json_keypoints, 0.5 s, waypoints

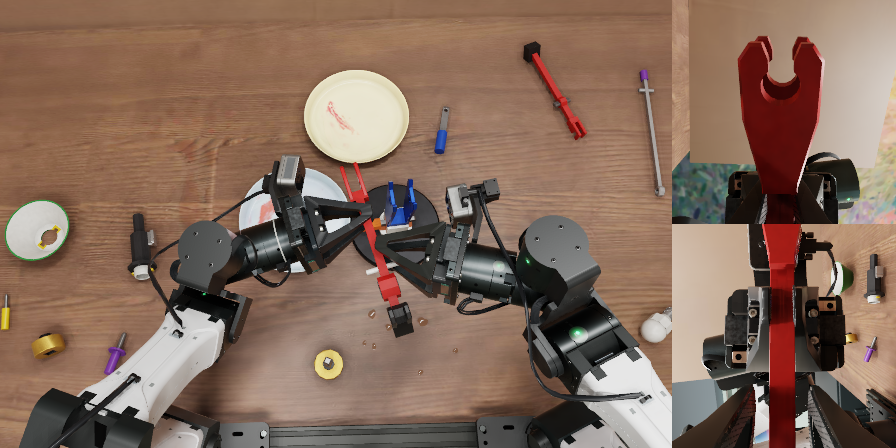R 220 -12 283, 28 95 -15, -8 -13 -99, 27. L 265 11 277, 26 -96 10, 7 12 99, 12. Camera 36 40 917, 32 1 -95, -2 -100 -1
{"right": {"points": [186.0, -126.1, 301.2, 221.9, -9.3, 306.3, 218.3, -15.6, 260.0]}, "left": {"points": [233.1, 126.1, 264.5, 265.7, 12.9, 292.3, 263.5, 9.0, 260.8]}}

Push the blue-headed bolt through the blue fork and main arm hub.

{"right": {"points": [193.7, -158.9, 326.1, 236.6, -42.7, 333.2, 234.1, -55.0, 271.8]}, "left": {"points": [233.1, 126.1, 264.6, 265.2, 12.2, 286.9, 263.9, 9.7, 267.1]}}
